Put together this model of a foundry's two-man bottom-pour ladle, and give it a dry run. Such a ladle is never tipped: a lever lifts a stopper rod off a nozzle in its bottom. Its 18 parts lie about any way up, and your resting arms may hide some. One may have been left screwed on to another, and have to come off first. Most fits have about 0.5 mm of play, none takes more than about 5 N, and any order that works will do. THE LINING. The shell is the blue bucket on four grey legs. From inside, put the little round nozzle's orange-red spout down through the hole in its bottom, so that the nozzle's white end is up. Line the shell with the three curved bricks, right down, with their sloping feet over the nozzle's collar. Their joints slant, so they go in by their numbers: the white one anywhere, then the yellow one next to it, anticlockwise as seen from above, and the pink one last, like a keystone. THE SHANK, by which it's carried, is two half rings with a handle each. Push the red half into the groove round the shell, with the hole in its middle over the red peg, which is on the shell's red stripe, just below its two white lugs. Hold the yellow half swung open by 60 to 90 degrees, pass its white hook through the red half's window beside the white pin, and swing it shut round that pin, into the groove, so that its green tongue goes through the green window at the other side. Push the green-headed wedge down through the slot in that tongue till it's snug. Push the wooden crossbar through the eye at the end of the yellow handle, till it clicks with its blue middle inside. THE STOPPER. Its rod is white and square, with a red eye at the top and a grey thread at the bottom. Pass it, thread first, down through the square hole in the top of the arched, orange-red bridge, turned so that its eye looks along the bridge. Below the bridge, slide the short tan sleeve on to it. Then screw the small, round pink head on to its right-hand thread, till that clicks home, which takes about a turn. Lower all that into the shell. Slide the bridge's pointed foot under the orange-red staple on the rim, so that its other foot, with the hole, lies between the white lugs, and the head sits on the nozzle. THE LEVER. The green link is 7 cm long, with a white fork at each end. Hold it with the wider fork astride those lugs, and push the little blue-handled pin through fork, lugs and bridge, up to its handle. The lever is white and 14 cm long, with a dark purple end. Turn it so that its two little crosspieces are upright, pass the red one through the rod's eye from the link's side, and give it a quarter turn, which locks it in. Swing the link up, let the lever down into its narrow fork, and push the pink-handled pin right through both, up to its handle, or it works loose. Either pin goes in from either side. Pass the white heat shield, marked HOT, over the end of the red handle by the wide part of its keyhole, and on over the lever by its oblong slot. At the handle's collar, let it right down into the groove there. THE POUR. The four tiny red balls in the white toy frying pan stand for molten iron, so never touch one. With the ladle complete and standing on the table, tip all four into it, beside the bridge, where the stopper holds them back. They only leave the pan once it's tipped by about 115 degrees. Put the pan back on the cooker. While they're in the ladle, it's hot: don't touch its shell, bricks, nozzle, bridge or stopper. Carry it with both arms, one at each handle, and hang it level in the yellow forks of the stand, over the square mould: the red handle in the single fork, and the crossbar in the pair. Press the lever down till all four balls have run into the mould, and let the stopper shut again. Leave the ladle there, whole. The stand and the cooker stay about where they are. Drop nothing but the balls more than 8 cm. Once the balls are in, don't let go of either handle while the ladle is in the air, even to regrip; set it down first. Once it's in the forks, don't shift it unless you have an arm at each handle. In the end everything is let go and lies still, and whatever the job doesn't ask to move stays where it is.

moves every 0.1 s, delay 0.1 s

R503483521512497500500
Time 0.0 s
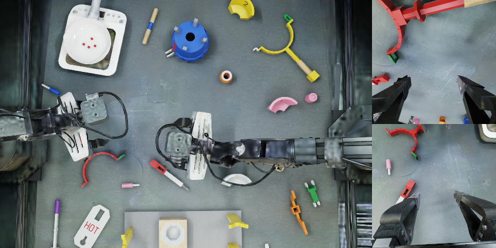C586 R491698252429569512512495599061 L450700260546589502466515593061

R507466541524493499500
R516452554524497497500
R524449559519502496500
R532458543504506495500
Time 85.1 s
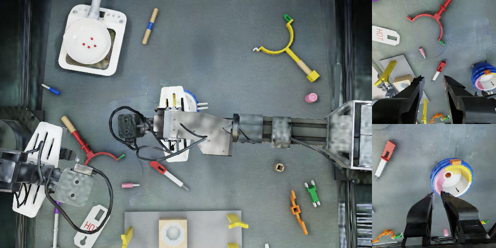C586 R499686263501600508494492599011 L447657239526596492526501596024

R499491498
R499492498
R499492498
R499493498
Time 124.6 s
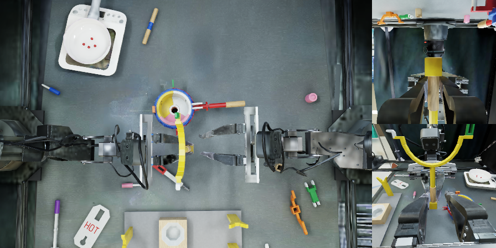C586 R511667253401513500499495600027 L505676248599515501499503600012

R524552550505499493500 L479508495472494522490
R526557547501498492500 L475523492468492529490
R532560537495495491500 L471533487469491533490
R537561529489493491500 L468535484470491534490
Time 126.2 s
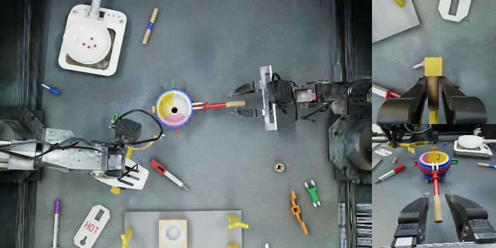C586 R525695275404526493493500600027 L463699228495597476405502530012

L514502505499496504490
L506502505500497502490
L501501504500497502490
L500501503500498502490
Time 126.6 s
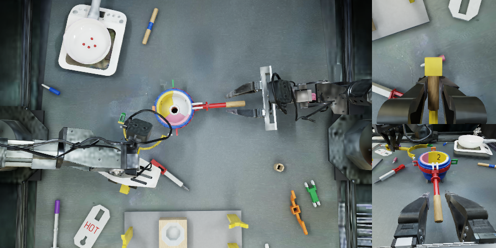C586 R526695275404526493493500600027 L467699228494597476404501528012

L499501503500498502490
L499500503500498502490
L499500504
L499501502
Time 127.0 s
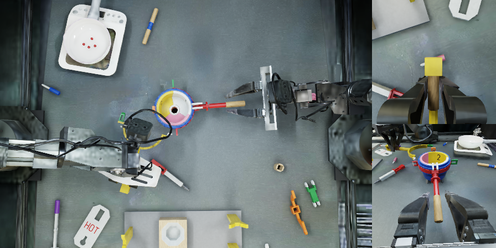C586 R526695275404526493493500600027 L467699229493597476404500528012

hold
hold
hold
R492502500 L503500501499499500490
R485505499 L507501503
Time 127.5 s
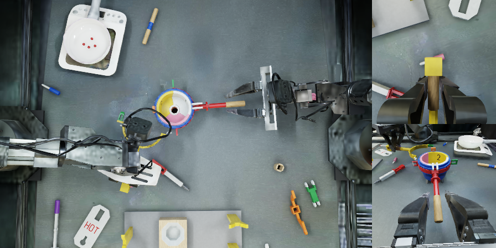C586 R525695275404526493493500600027 L467699229493597475404499526012

R480507497500499501500 L506500503
R479507498 L503500502
R483504501
R487503501
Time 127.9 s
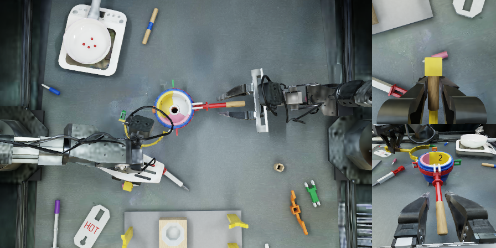C586 R520697274404525492492502600027 L468699230493597475403499525012

R492501502
R495502502
R496501502
R497501501
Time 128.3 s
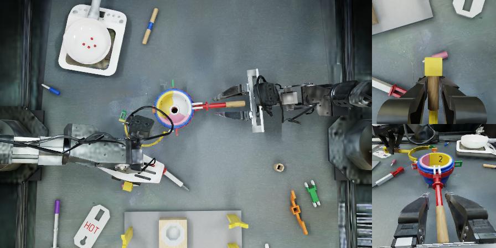C586 R518698274404525493493502600027 L468699230493597475403499525012

R497500502
R497500501
R498500501
hold
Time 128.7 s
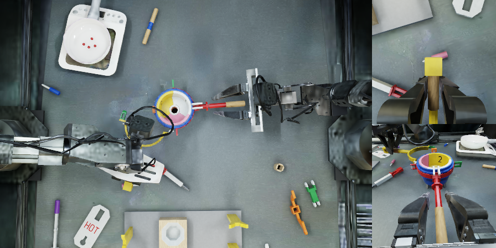C586 R518698274404525493493501600027 L468699230493597475403499526012

hold
hold
R500500500500500500474
R500500500500500500474
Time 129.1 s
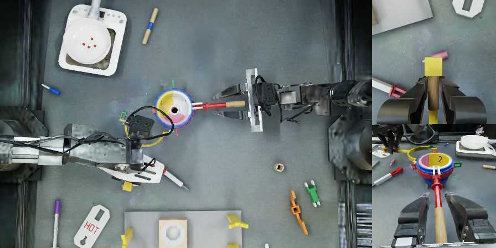C586 R518698274404525493492500600021 L468699230493597475403499526012

R500500500500500500486
R500500500500500500491
R500500500500500500491
R500500500500500500491
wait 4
L503500500
L504500501
L504500501
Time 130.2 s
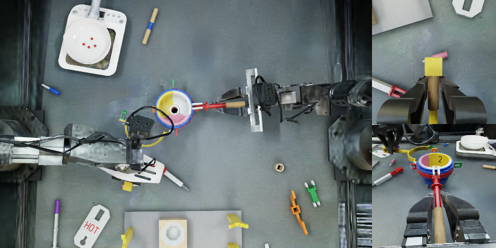C586 R518698274404525493492500600011 L468700230492596475403499526012

L504499501
L503499501
L503499501
L502499501
L502499501
L502499500
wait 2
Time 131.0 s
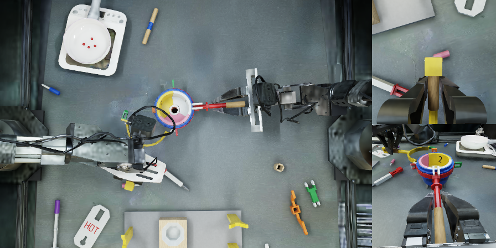C586 R518698274404525493492500600011 L469699230492596475403499526012

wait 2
L502500500
L504500499
L506500498
L507500498
L508500498
L510499498
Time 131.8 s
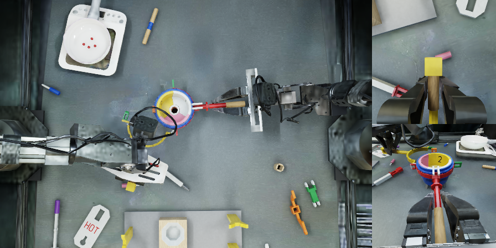C586 R518698274404525493493500600011 L470700230491596474403498525012

L508499499
L507498500
L506498501
L506498501
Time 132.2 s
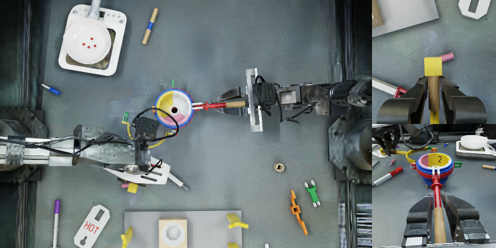C586 R518698275403525493493500600011 L471700229490596474403497525012

L506498501
L505498501
L505498501
L505498501
L502498502501501498490
L499499503
L496499504500502498490
L494499504500503498490
L494499504
L495499502
L496500501
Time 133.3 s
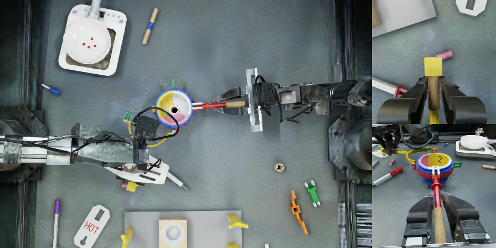C586 R518698275403525493493500600011 L470700230491596474404499528012

L496499501
L497499501
L497499501
L498500501
L498500501
